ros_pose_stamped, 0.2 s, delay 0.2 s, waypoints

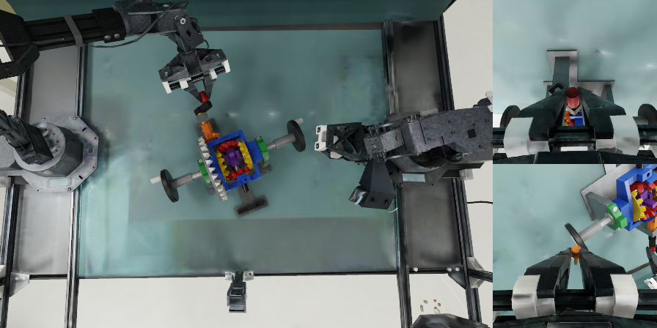R -27 -192 190, 10 38 -92, 7 92 39, 10. L 122 80 111, -40 -14 -90, 36 -93 -1, 13. Camera -161 -10 797, 16 -2 -99, -2 -100 2
right_pose: {position: {x: -0.0272, y: -0.1917, z: 0.1900}, orientation: {x: 0.046, y: 0.978, z: 0.199, w: 0.043}}
right_gripper: {position: 0.0100}
left_pose: {position: {x: 0.1216, y: 0.0801, z: 0.1107}, orientation: {x: 0.959, y: 0.178, z: -0.217, w: 0.033}}
left_gripper: {position: 0.0126}

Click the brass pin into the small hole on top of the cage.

right_pose: {position: {x: -0.0355, y: -0.1663, z: 0.1972}, orientation: {x: 0.151, y: 0.958, z: 0.244, w: -0.005}}
right_gripper: {position: 0.0000}
left_pose: {position: {x: 0.1215, y: 0.0804, z: 0.1105}, orientation: {x: 0.959, y: 0.179, z: -0.217, w: 0.033}}
left_gripper: {position: 0.0084}
